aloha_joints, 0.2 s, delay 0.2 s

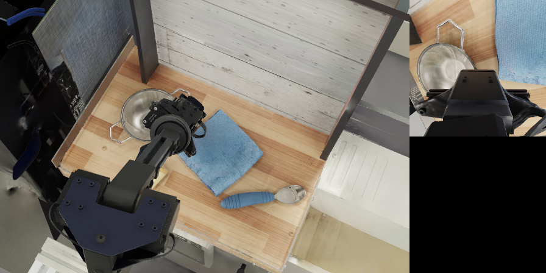R joints 10 13 31 27 38 10, 302 96 34, 13 29 -95, -35 -88 -32, 5. Camera 3 -117 853, 36 18 -92, 45 -90 0
[0.175, 0.228, 0.536, 0.471, 0.669, 0.179, 0.08]

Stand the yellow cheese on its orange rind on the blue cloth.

[0.177, 0.242, 0.552, 0.499, 0.647, 0.162, 0.48]
